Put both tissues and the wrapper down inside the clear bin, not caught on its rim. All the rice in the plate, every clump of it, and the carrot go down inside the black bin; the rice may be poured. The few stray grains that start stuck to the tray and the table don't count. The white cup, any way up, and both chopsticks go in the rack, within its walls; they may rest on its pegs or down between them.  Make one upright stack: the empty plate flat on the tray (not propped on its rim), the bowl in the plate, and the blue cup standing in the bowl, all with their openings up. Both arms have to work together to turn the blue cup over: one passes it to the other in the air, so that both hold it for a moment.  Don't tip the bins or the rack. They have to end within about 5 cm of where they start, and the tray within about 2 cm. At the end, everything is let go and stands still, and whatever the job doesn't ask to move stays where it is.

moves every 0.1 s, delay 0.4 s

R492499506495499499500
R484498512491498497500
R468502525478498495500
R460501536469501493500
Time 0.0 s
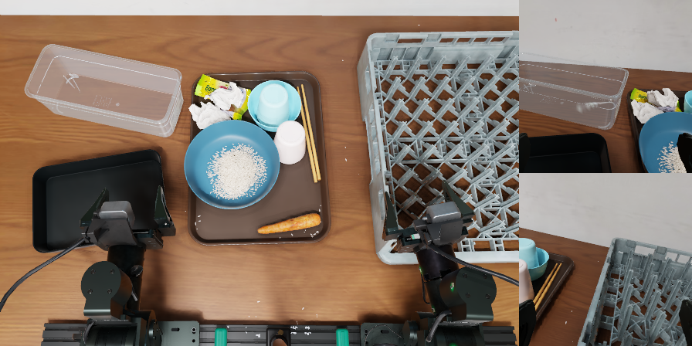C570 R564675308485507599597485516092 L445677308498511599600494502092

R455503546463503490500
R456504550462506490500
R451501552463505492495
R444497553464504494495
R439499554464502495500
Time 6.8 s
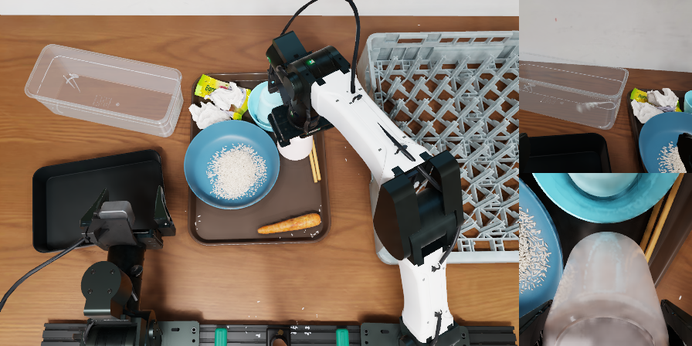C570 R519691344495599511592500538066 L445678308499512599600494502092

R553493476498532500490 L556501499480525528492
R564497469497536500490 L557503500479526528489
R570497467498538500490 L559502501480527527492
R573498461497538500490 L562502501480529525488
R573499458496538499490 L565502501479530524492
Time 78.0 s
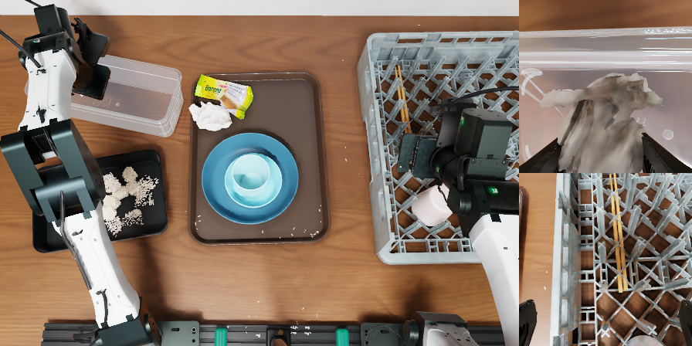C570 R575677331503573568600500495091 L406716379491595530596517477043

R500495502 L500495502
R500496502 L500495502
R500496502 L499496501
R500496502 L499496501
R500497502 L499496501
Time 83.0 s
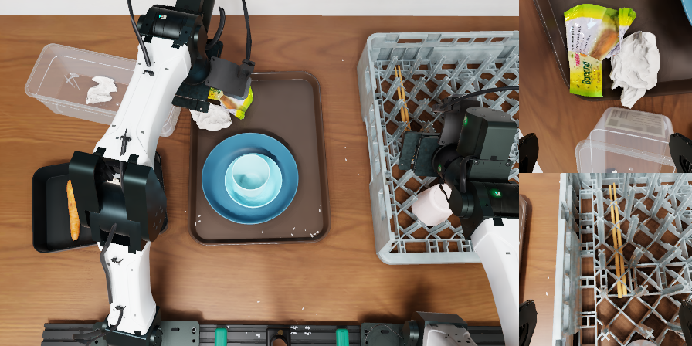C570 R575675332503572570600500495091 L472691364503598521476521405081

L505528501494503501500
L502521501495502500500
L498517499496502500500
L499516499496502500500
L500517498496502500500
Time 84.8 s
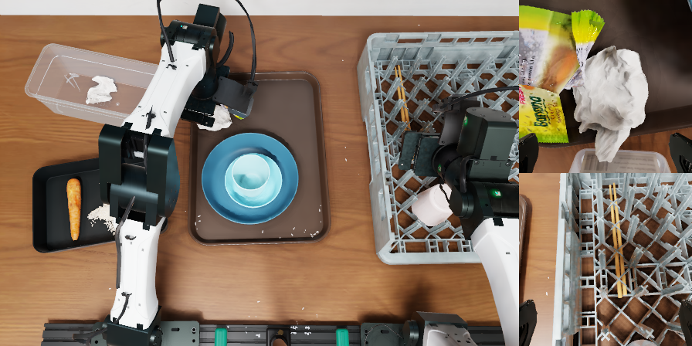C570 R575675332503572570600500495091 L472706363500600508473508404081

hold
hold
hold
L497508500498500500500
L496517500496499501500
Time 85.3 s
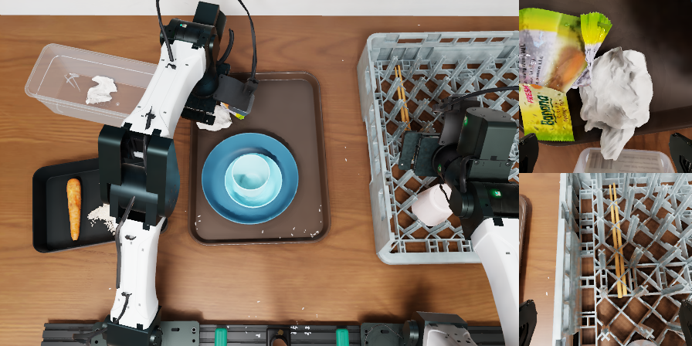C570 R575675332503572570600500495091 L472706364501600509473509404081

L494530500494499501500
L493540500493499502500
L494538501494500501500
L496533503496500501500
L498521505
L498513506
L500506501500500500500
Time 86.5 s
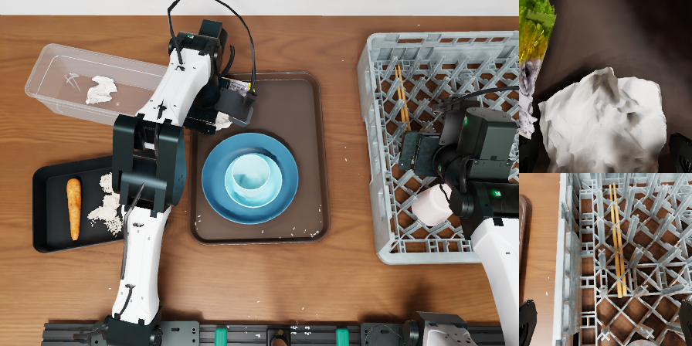C570 R575675332503572570600500495091 L471721363499600499474499404072

L500504497499500501460
L500504497499500501460
L500494497501500500490
L499484495502500500490
L499460496506500499490
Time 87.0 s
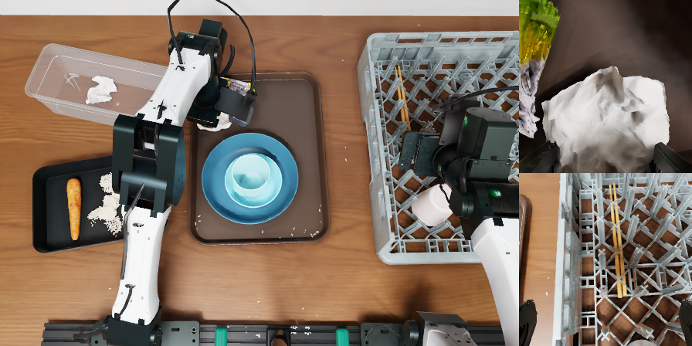C570 R575675332503572570600500495091 L471721363500600500474499404048

L500436499511500498490
L495418510518500496490
L490410515523500496490
L482426513520491495490
L474445509516481493490
L466463507510468491490
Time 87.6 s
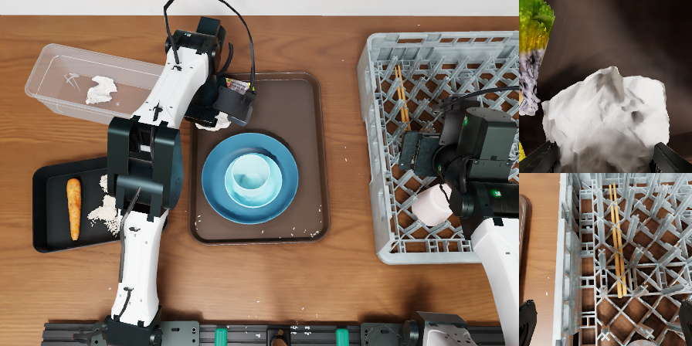C570 R575675332503572570600500495091 L471710363501600506474506404048

L463472504507459488490
L456475506507453487490
L449475507508450486490
L443474510509449485490
L440474511510448485490
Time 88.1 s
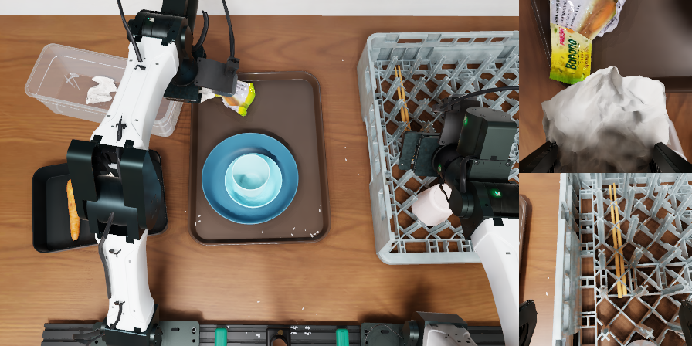C570 R575675332503572570600500495091 L460692368504597525504525403048

L441478511509448486490
L444481512509449486490
L451490509508449487490
L456500507506448488490
L463508507504457490490
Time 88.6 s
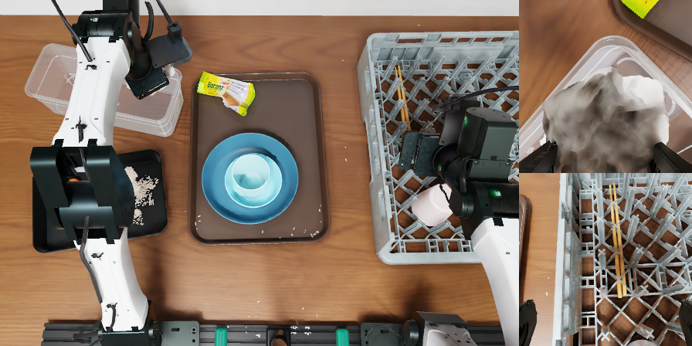C570 R575675332503572570600500495091 L436690371499595532565525428048

L466513510502466492490
L474532505497479496490
L481546501493489498490
L488550499492494499490
L492551497491496500490
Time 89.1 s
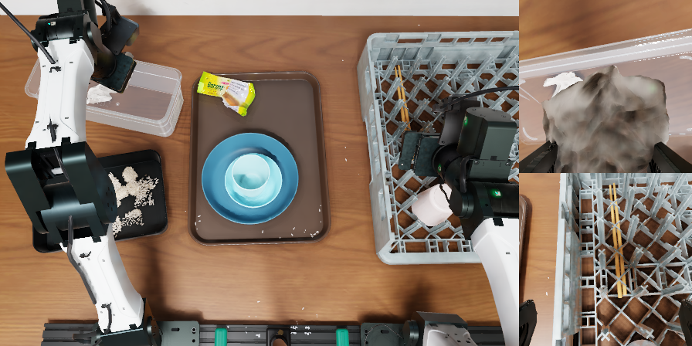C570 R575675332503572570600500495091 L423693374495594534594516469048

L492542497493497500490
L492532499495497501490
L492520501498498501490
L492512502500497502490
L495501503501498502490
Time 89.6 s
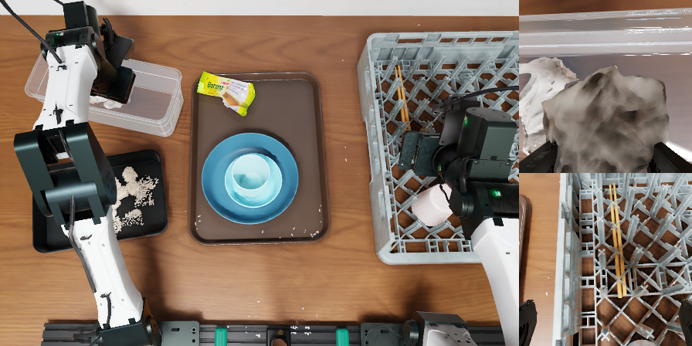C570 R575675332503572570600500495091 L421713373496598522596509475048

L500495502501499502490
L500495501
L499495501
L497495501
L497495501
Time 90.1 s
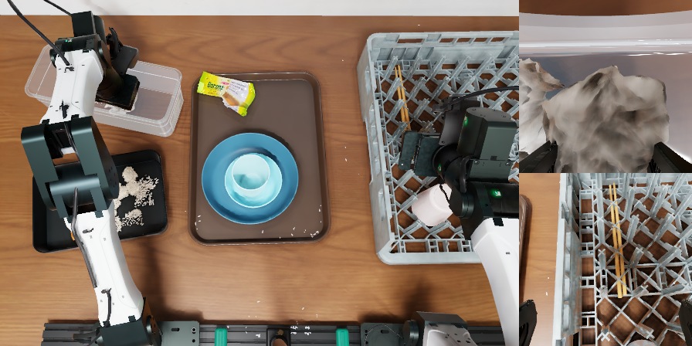C570 R575675332503572570600500495091 L421717374497598521596509475048

L497495501
L497495500
L497495501
L498495501
L499495501
L499495501
L500496501
L500496501
L501496501
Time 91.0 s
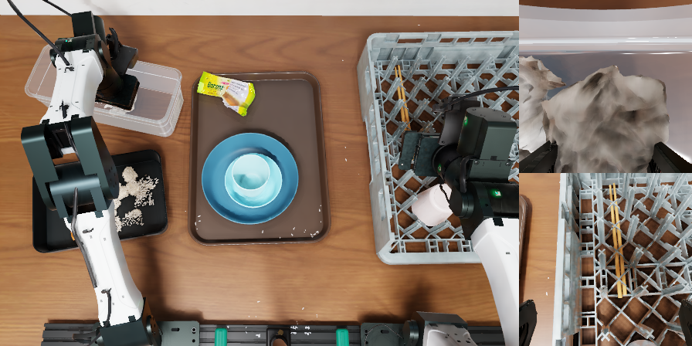C570 R575675332503572570600500495091 L420717374496598520597509476048

L501496501
L500496501
L500496501
L500496501
L500496501501500500516
L500496501501500500516
L500497501501500500514
L500497501
L500498501
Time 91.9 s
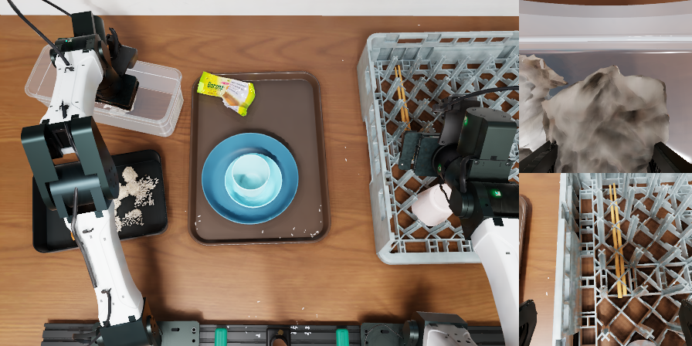C570 R575675332503572570600500495091 L420717373495598520597510476049

hold
L500486502502500500500
L499472504504500501500
L500452506508500501500
L500437510511500502500
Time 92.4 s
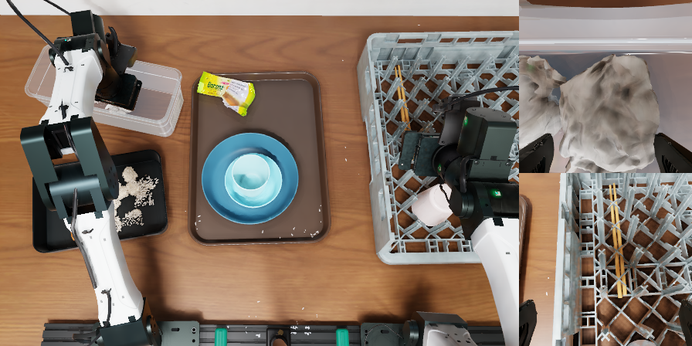C570 R575675332503572570600500495091 L420716374495598521597510476062

L509442510512499502500
L518454510512497501500
L531472507513485496500
L538486504513472490500
L551497499512462485505
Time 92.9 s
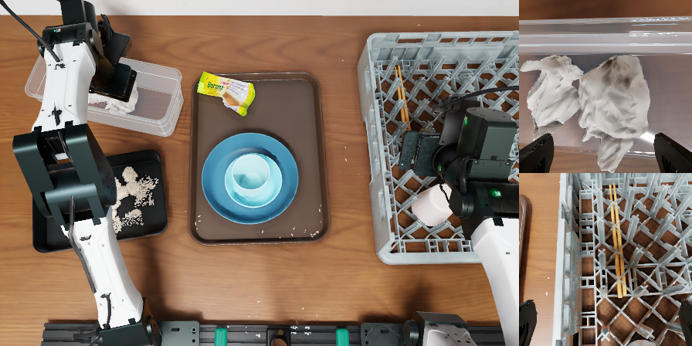C570 R575675332503572570600500495091 L420700375493595529596514477062

L559501499513457483505
L567502499514454482500
L568502499514452481500
L565503502514449482500
L561504504515448483500
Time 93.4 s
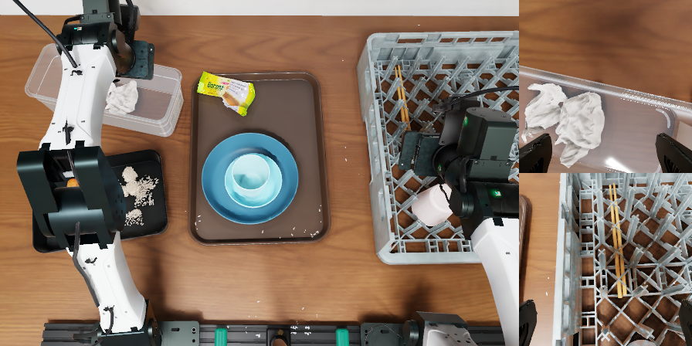C570 R575675332503572570600500495091 L443688379490586550599505512067

L550507507517447484506
L539517509517447485506
L522533507509456490500
L512542507504467495500
L503549506498479500500
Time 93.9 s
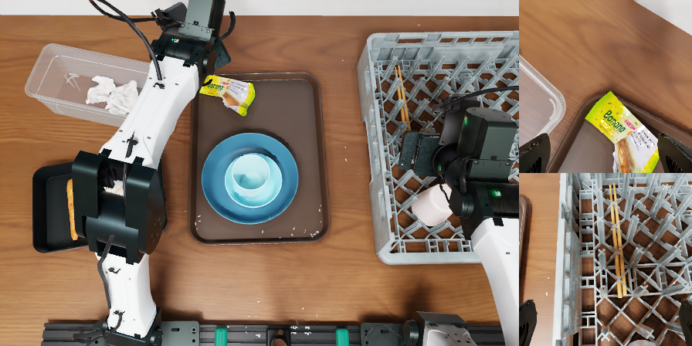C570 R575675332503572570600500495091 L475683380479578559577476559071

L499555504494487502500
L498554503492493503500
L498552502492496504500
L497542501493498504500
L497534500494499504500
